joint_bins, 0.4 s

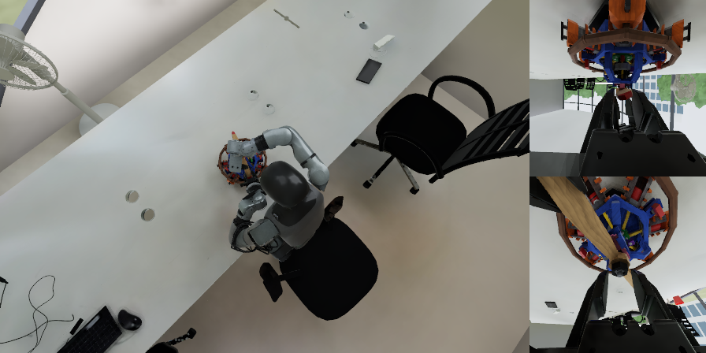R joints -121 -27 97 16 12 29 81, 329 -28 168, 18 -21 -96, 79 61 1, 30. L joints -32 31 -37 -51 97 -52 -77, 242 8 144, 80 -34 -50, 39 92 0, 22. Camera -76 196 1235, 23 -20 -95, -68 -74 -1

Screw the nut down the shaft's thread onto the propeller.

127 128 129 126 127 129 127 119 128 128 128 128 128 128 128 0
